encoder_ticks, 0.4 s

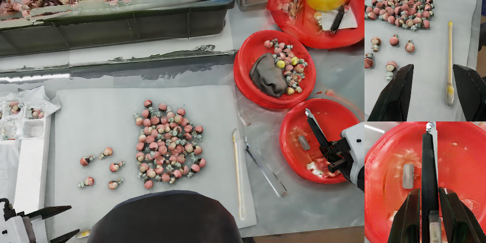R joints 36 -64 -25 -16 56 23 25, 185 -327 41, 65 16 -75, 22 -98 -2, 17. L joints 37 73 14 -3 -48 -30 -72, 129 201 73, 22 -87 -43, -97 -24 1, 40. Camera 98 -4 675, 29 -5 -95, -17 -99 0
2460,1322,1758,1868,2685,2313,2327,17,2470,2877,2208,2014,1500,1702,1233,40

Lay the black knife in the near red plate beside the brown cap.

2448,1319,1762,1899,2669,2295,2346,0,2470,2877,2208,2014,1500,1702,1233,40
